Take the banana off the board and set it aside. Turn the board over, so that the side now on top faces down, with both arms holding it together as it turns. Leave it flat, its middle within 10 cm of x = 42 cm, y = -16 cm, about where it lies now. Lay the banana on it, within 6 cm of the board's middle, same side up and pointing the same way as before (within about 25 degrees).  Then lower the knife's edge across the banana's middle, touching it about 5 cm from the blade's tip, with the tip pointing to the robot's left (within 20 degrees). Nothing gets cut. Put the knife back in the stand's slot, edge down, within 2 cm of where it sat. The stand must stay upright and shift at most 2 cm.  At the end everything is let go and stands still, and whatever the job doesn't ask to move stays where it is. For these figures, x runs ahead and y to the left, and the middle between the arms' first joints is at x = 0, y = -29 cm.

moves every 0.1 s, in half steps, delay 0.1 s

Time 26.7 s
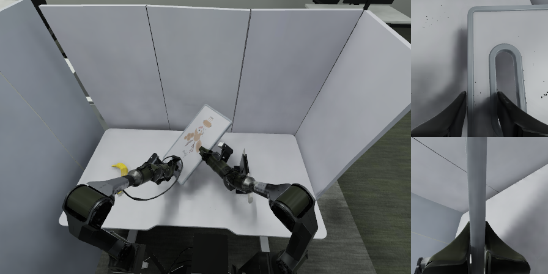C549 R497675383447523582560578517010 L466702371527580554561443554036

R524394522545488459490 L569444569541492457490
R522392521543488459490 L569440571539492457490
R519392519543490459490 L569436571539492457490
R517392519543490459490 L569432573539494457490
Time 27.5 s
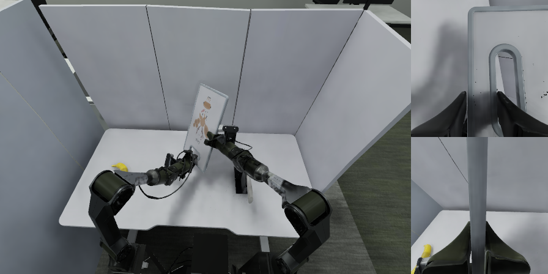C549 R506658392450529582584540537010 L490697384549549572524413543036

R502408506536490469490 L541424561534496469490
R502404506538490467490 L547420563536496465490
R498412502536490473490 L534424558534496471490
R496408500536490469490 L536418560536494469490
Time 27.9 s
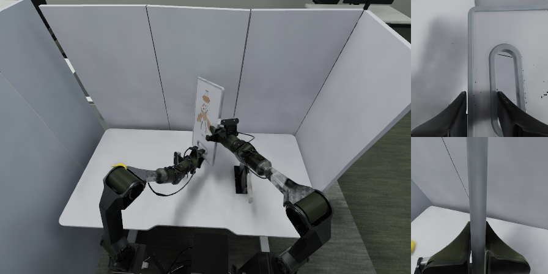C549 R509652394454531583588523541010 L500694390555535576508407537036

R494404500538490465490 L543412561538494465490
R492412499534490471490 L530418556534494471490
R490412499534490469490 L528416556534494471490
R490410499536488467490 L534412556536494467490
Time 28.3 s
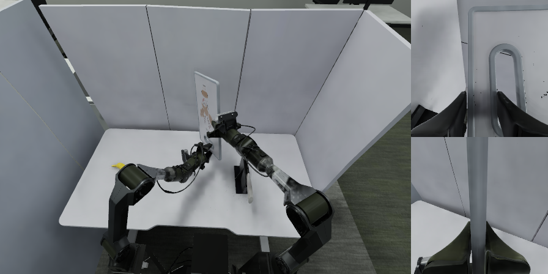C549 R511646397458532585590505543010 L509689395558520579493405530036

R486418495532488472490 L524418550532494474490
R482418495534488469490 L522414551534492471490
R482416495534488467490 L526410552534492467490
R479424493530488474490 L515420547532492474490
